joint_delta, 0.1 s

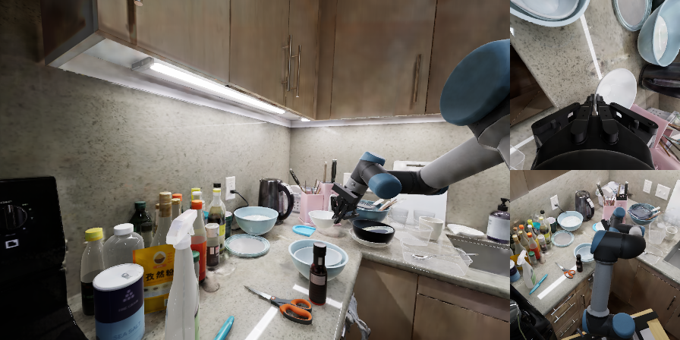R joints -211 -57 87 -140 -73 -128, 743 -214 127, 43 8 -90, 89 15 43, 6. Camera 161 476 405, 88 -46 -10, -46 -89 3

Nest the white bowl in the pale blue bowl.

R510455547517511449494
